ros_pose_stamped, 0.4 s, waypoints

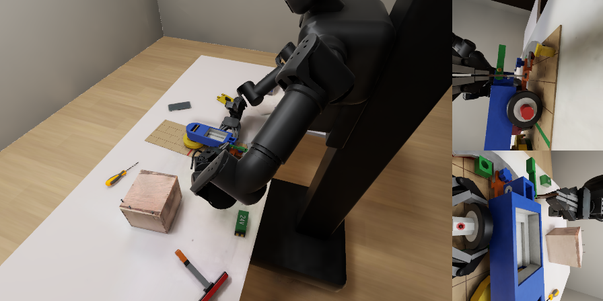R 314 -46 37, 7 87 -48, 99 -10 -5, 72. L 271 75 129, -15 -94 -30, 99 -13 -9, 3. Camera 57 743 851, 21 -65 -73, -95 -31 0
right_pose: {position: {x: 0.3141, y: -0.0457, z: 0.0373}, orientation: {x: -0.649, y: -0.567, z: -0.362, w: 0.356}}
right_gripper: {position: 0.0720}
left_pose: {position: {x: 0.2708, y: 0.0747, z: 0.1292}, orientation: {x: 0.586, y: 0.553, z: -0.469, w: 0.362}}
left_gripper: {position: 0.0032}

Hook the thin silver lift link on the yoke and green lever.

right_pose: {position: {x: 0.3140, y: -0.0456, z: 0.0373}, orientation: {x: -0.649, y: -0.567, z: -0.362, w: 0.356}}
right_gripper: {position: 0.0314}
left_pose: {position: {x: 0.2709, y: 0.0747, z: 0.1231}, orientation: {x: 0.586, y: 0.553, z: -0.469, w: 0.362}}
left_gripper: {position: 0.0000}
